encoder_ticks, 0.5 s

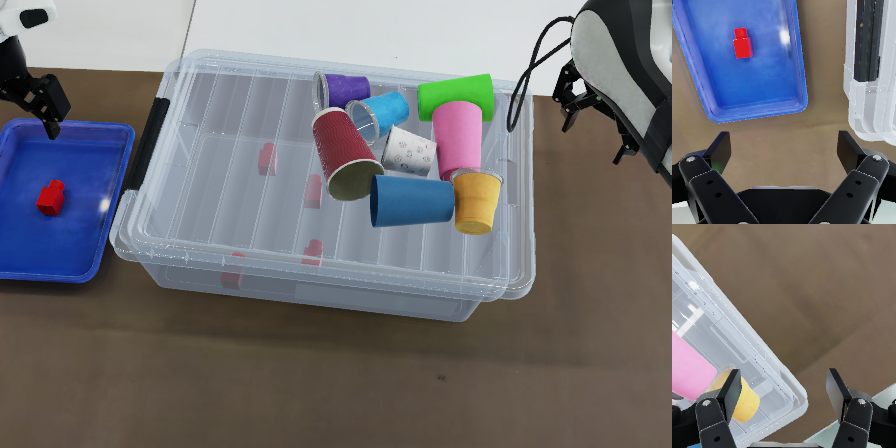R joints 10 2 1 -90 -1 91 52, 558 -302 333, -2 -2 -100, -65 -76 3, 75. L joints 2 0 -2 -95 2 92 13, 544 460 312, -9 5 -99, -16 -99 -4, 88. Camera -2 0 1033, 51 3 -86, 7 -100 0
2158,2075,2056,1026,2032,3089,2639,75,2074,2050,2025,965,2074,3091,2190,88

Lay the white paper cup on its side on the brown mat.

2254,2250,2076,1241,2003,3012,3260,74,2074,2050,2025,965,2074,3091,2190,88
